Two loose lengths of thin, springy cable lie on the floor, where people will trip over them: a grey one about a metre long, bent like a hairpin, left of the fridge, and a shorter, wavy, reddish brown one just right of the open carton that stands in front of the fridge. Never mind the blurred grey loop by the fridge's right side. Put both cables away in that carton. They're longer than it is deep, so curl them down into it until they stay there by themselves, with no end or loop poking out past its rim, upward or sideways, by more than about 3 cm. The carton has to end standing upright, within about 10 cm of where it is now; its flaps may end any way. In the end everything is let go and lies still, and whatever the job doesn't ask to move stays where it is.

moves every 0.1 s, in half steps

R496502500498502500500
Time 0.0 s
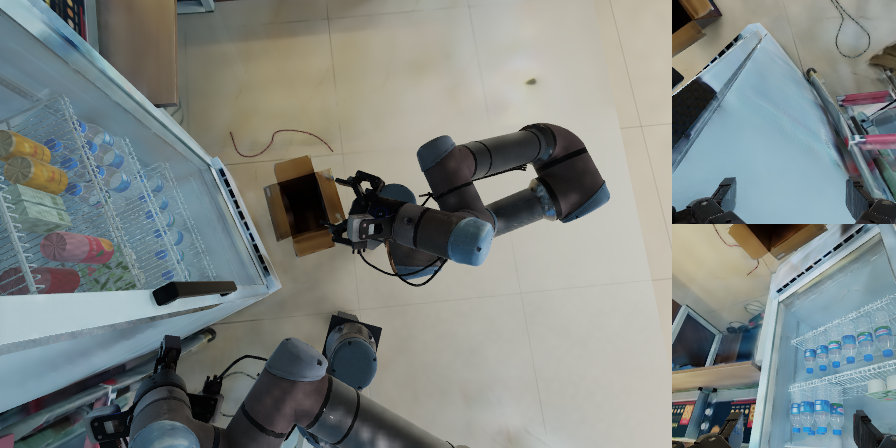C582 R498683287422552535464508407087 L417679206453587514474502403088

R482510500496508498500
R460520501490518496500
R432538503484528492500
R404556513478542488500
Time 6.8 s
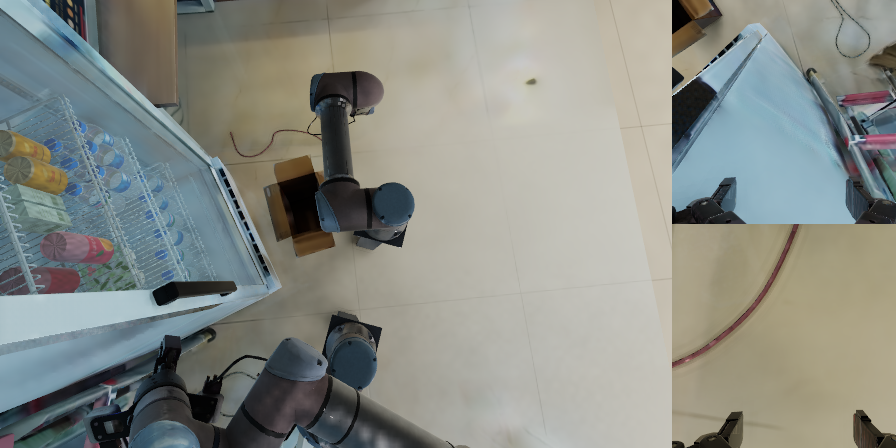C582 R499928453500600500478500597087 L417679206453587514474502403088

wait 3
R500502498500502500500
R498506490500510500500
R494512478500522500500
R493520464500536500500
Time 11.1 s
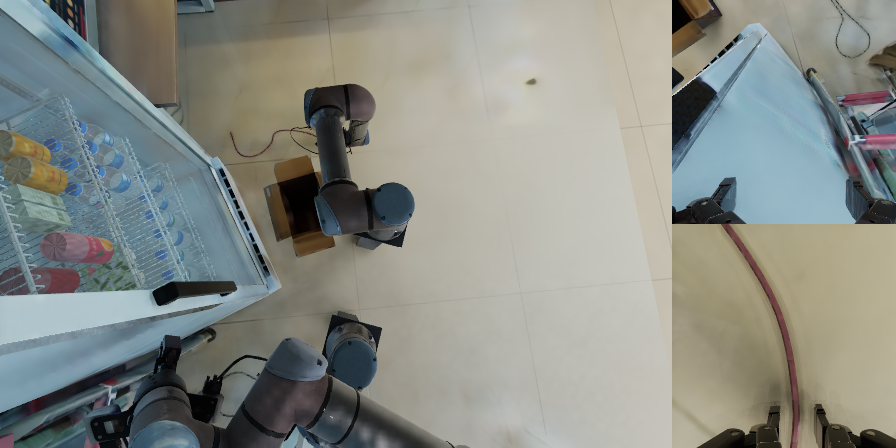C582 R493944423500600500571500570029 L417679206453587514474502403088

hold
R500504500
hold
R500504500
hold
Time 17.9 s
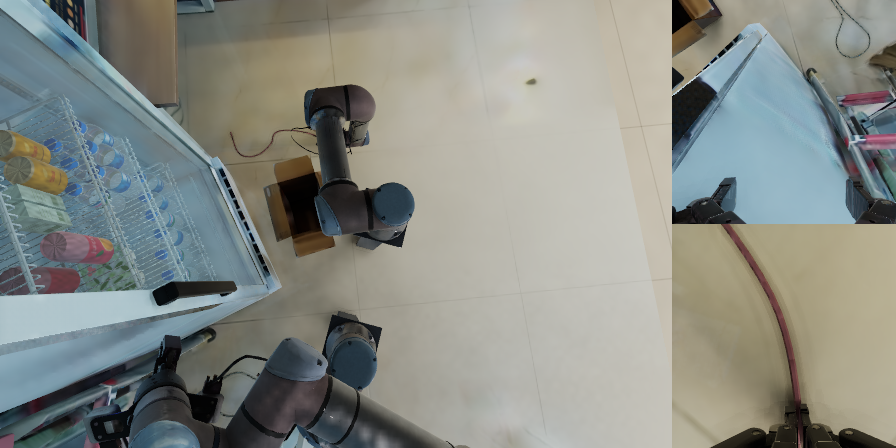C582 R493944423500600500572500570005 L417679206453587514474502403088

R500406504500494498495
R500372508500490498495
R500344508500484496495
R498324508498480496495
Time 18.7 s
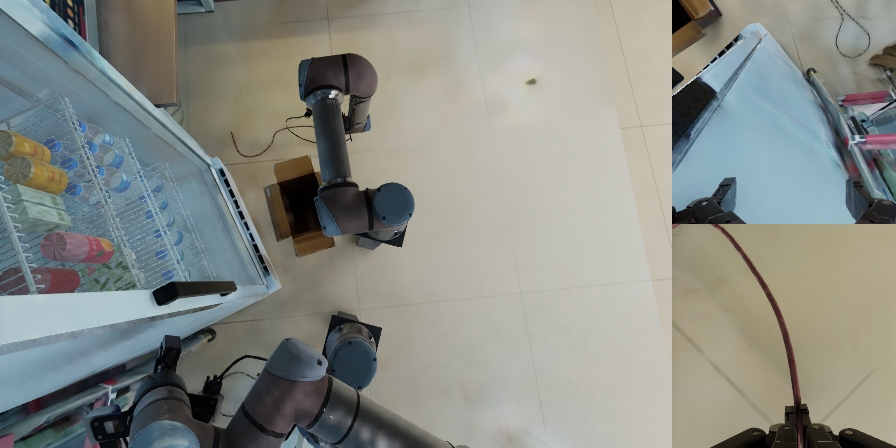C582 R493911424502600499563499578005 L417679206453587514474502403088

R498332508498478496495
R496316510498476496495
R498356506500482496495
R498352506500482496495
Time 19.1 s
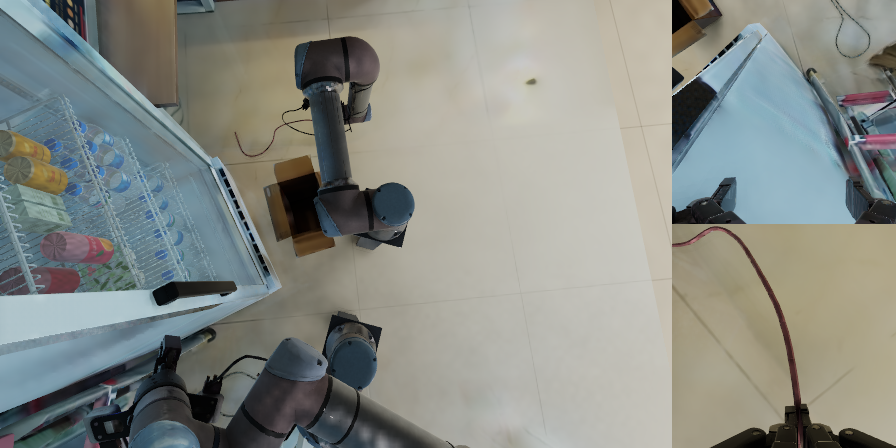C582 R492891425504600499556498583005 L417679206453587514474502403088

R498348506500482496495
R498332508498480496495
R496316508498478496495
R498356506498482496495
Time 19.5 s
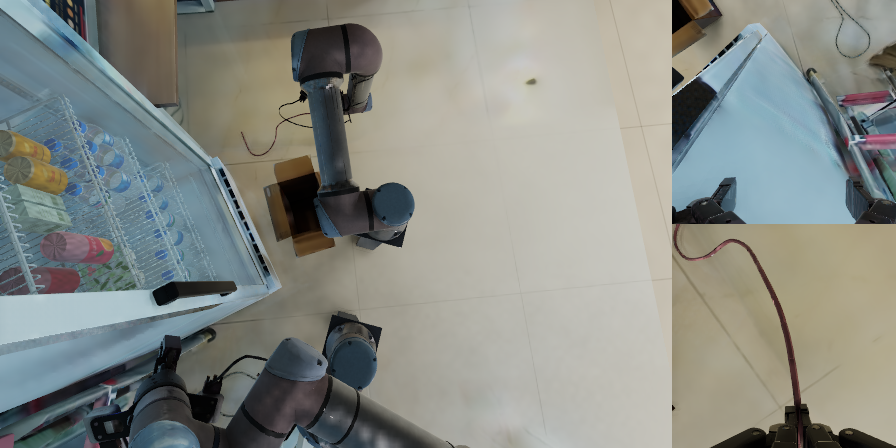C582 R492872427506600499549498587005 L417679206453587514474502403088

R498352506498482496495
R498348506498480496495
R498332508498478496495
R496316508498476496495
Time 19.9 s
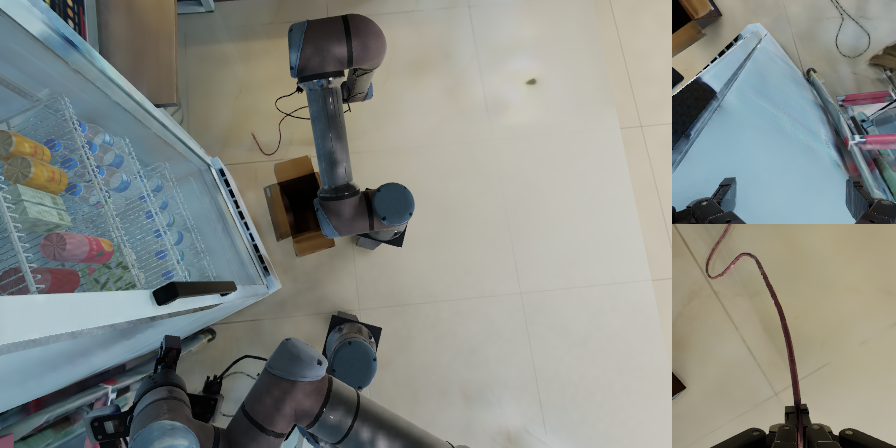C582 R492854428507600499542498591005 L417679206453587514474502403088

R498356506500482496495
R498352504500482496495
R498348504500482496495
R498332506498480496495
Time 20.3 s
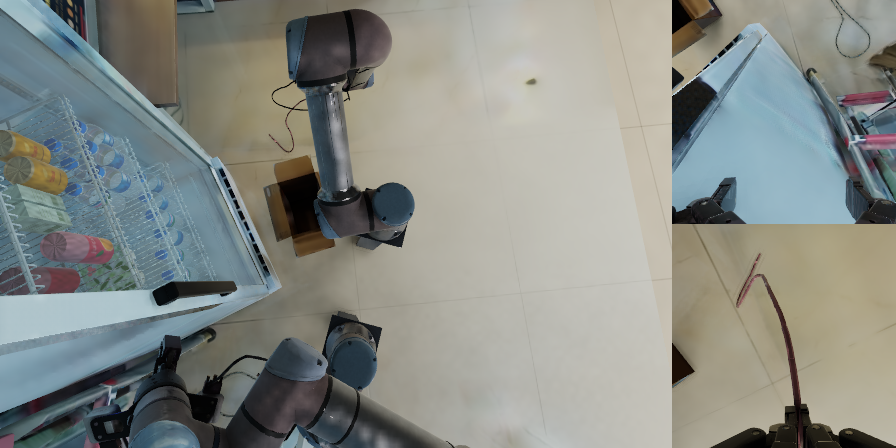C582 R492835428509600500535497594005 L417679206453587514474502403088

R496316508498478496495
R498356506498482496495
R498352506498482496495
R498346506498480496495
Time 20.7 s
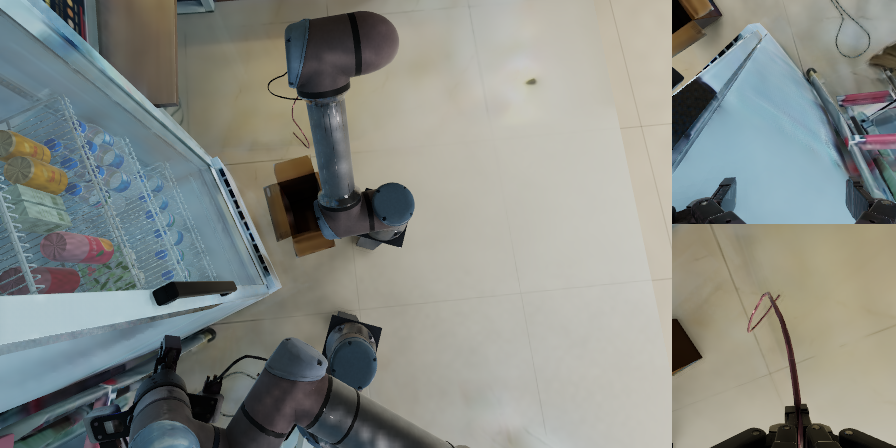C582 R491816429511599499527498596005 L417679206453587514474502403088

R498330506498478496495
R496316508498476496495
R498354508500482496495
R498350508500482496495
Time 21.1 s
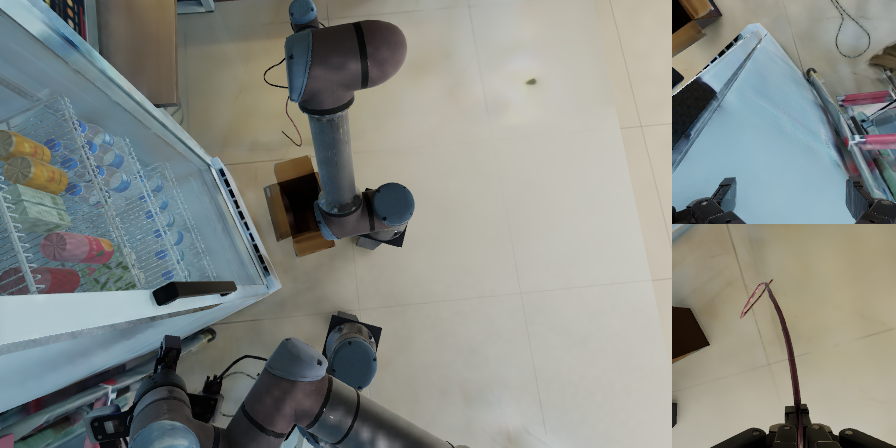C582 R491797430512599500518498598005 L417679206453587514474502403088

R498346508500482496495
R498330508498480496495
R496314510498478496495
R498354506498482496495
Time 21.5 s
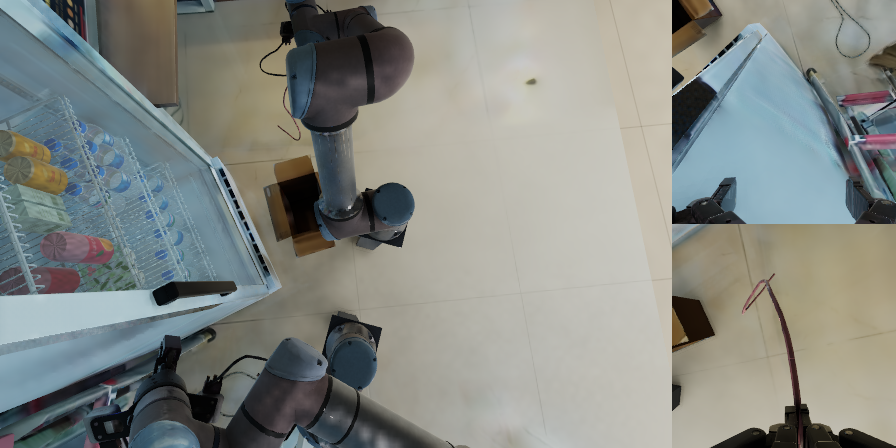C582 R491777431514599500511498599005 L417679206453587514474502403088

R498350506498482496495
R498344506500480496495
R496328508500478496495
R496314510500476496495
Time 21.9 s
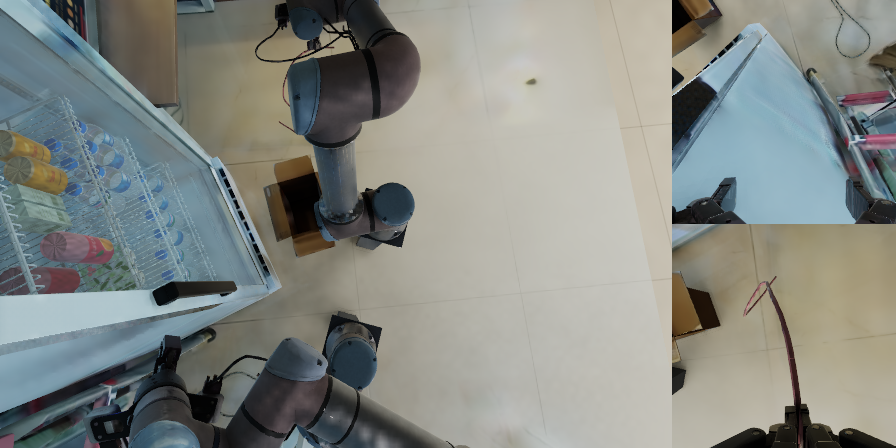C582 R491759432515599501503499600005 L417679206453587514474502403088

R498354508500482496495
R498350506498482496495
R498344506498482496495
R498328508498480496495
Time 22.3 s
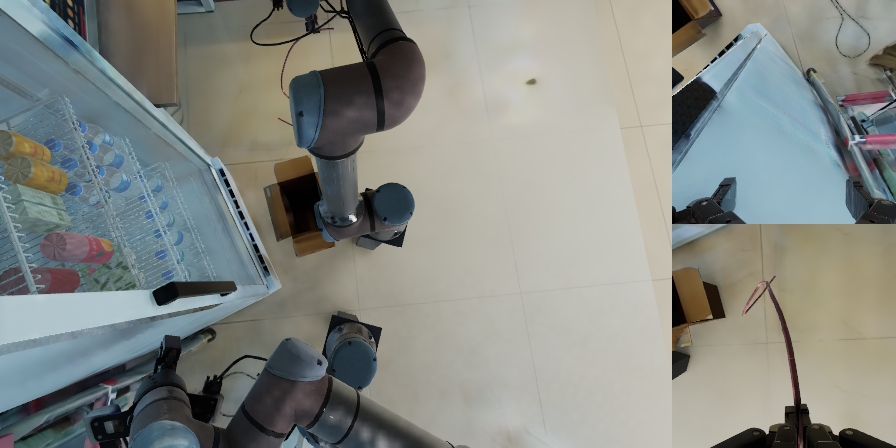C582 R491741434517599502495499600005 L417679206453587514474502403088

R496314508498478496495
R498354506500482498495
R498350506500482496495
R498392504500486498495
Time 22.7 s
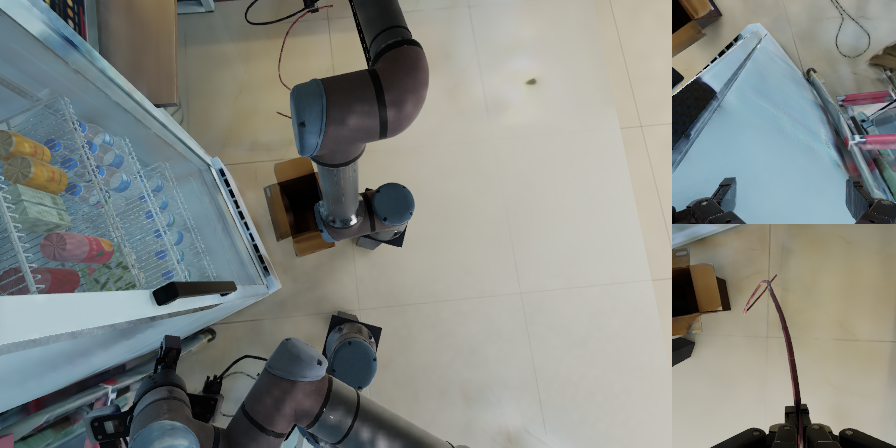C582 R490721435518598503487500599005 L417679206453587514474502403088

R498424502500490498495
R498454500500494498495
R498476500
R500488500
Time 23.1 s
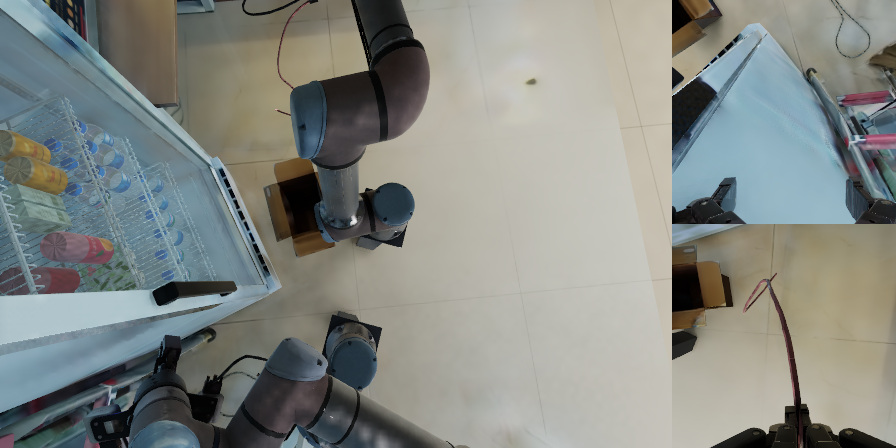C582 R490715435519598503484500599005 L417679206453587514474502403088

R500492500
R500496500
hold
hold
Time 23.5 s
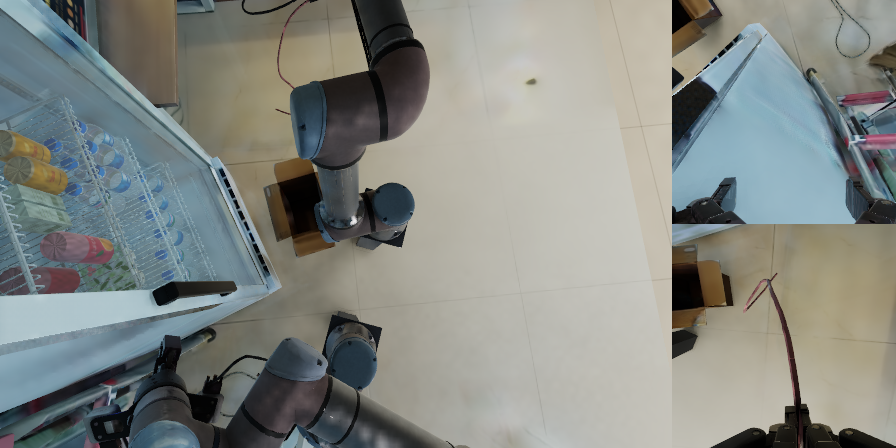C582 R490714435519598503483500599005 L417679206453587514474502403088

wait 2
R494500494500496502495
R478500480498486502495
R453498457498472502495
R425496429498454502495
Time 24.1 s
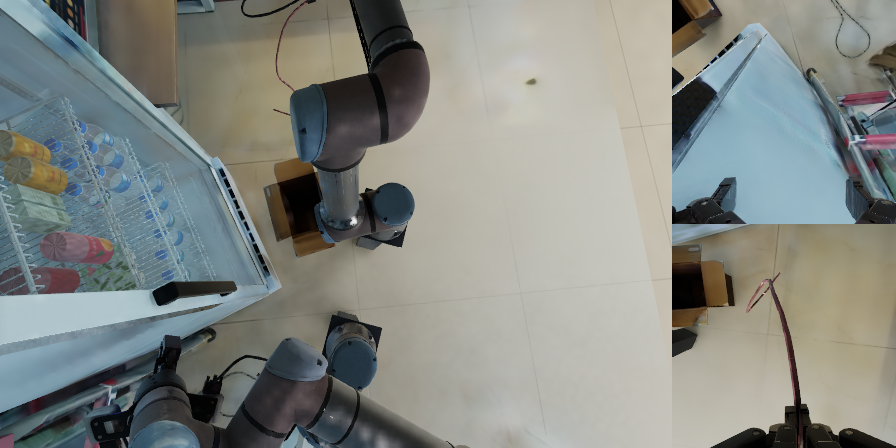C582 R488713433518598504478500598005 L417679206453587514474502403088

R397494399496434504495
R376494366496416504495
R362496338496400504495
R355498312496388504495
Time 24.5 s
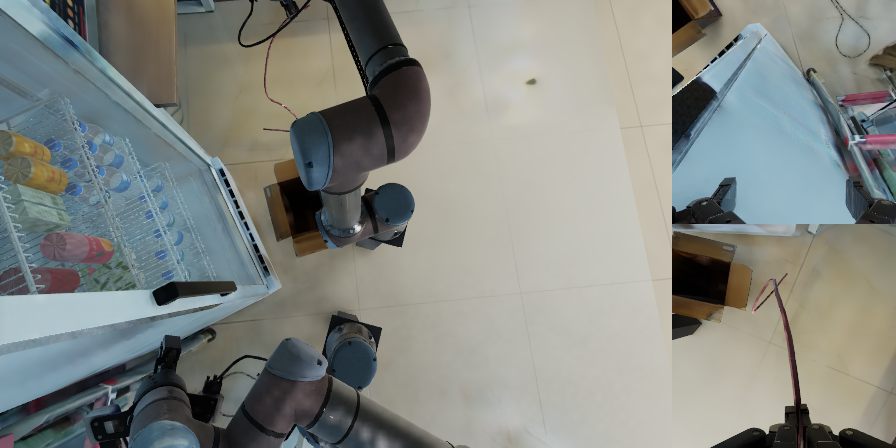C582 R474712418515599508448501586005 L417679206453587514474502403088

R355502290498378504495
R363506274498372502495
R398506323498400502495
R411510317500400502495
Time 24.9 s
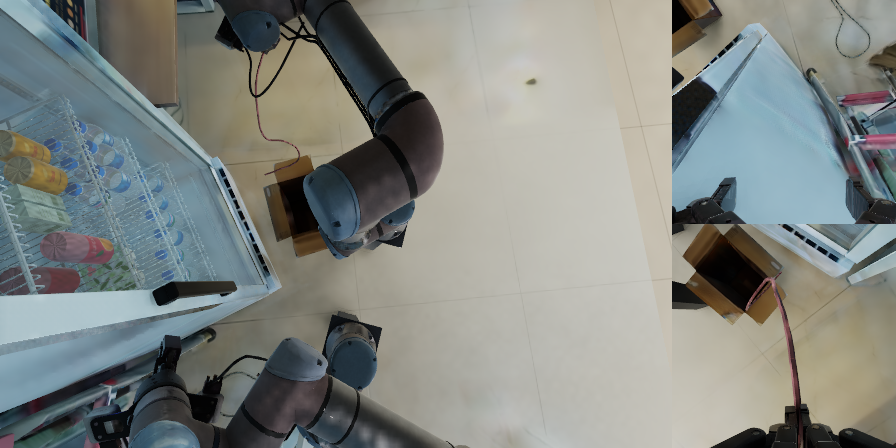C582 R458712394508599513414501551005 L417679206453587514474502403088

R423512315500398500495
R429516303500392500495
R437518297502390500495
R449520307502396500495
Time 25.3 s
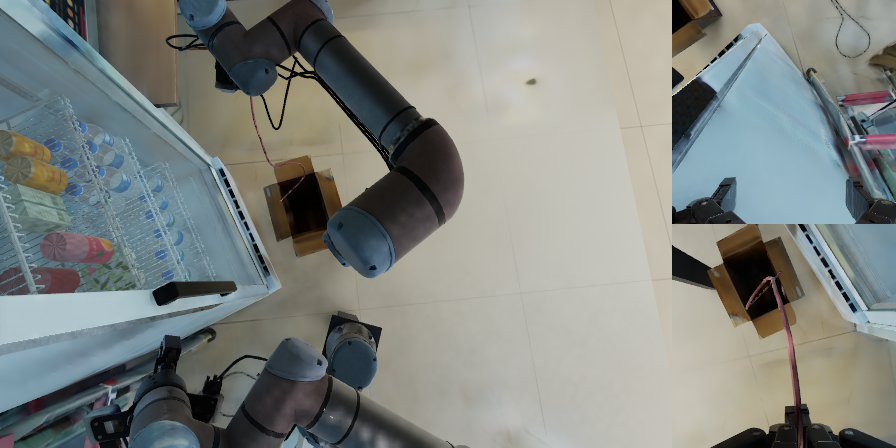C582 R449714371502599516401500510005 L417679206453587514474502403088

R460522327502408500495
R474520358502424500495
R483516394502444500495
R491512432502464500495
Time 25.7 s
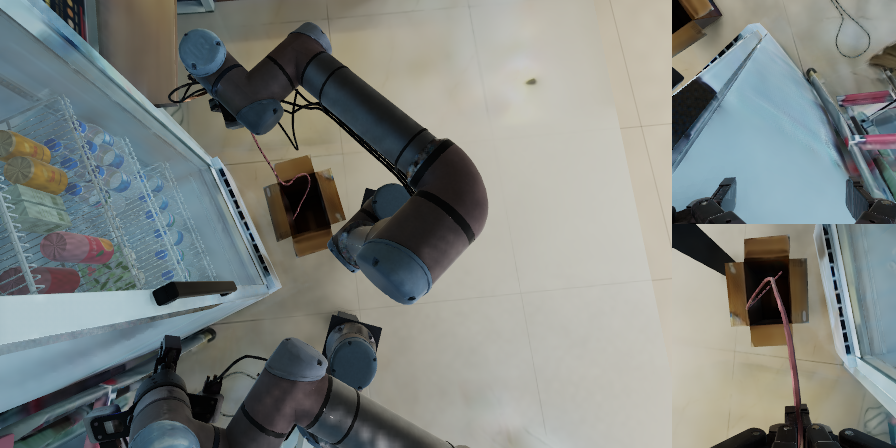C582 R445716353496599516403500477005 L417679206453587514474502403088

R495508460500478500495
R498506480500490500495
R498504490
R500504494
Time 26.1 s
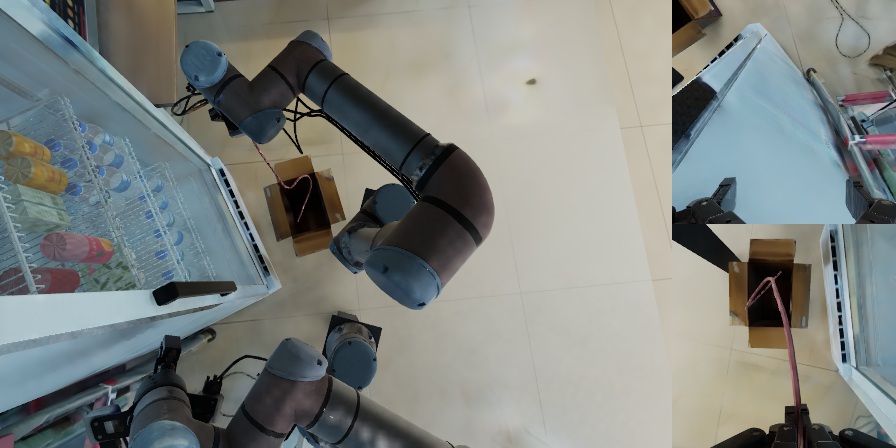C582 R444716350495599516404500471005 L417679206453587514474502403088

R500504498
hold
hold
hold
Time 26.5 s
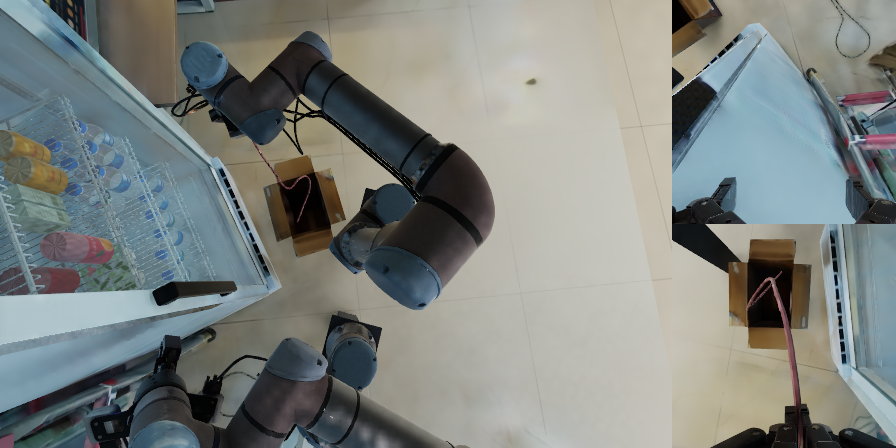C582 R444716350495599516404500470005 L417679206453587514474502403088

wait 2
R498510504
R490538512500502500495
R482582524500506500495
R474632534500510500495
R471680540500514500495
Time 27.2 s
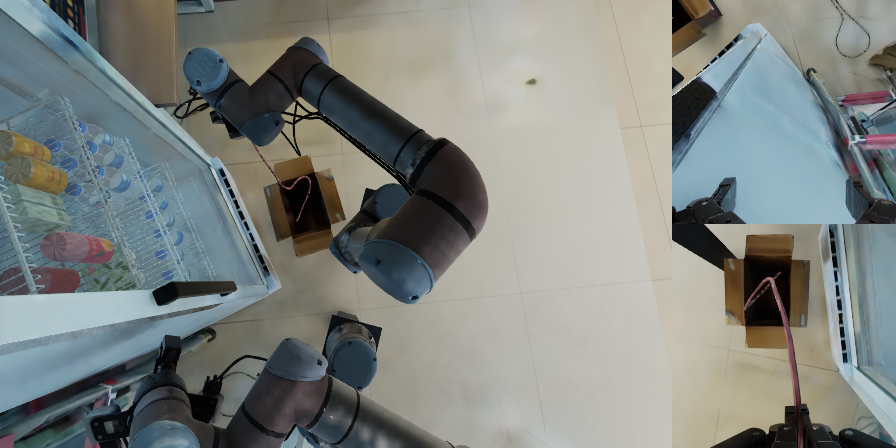C582 R442725352495599516404500472005 L417679206453587514474502403088

R477720538500516500495
R490746528500518500495
R506758514500520500495
R522754498500520500495
